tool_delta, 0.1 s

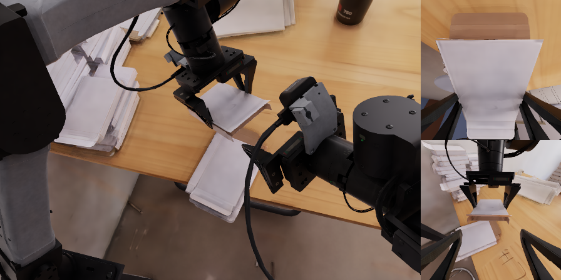R 54 401 223, -61 42 67, 74 0 67, 97. L -15 443 298, 28 90 -34, 76 1 65, 86. Camera 558, -9 88 46, 100 10 0

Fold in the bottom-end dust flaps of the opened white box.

R494498511500499499501 L503498500500501495497
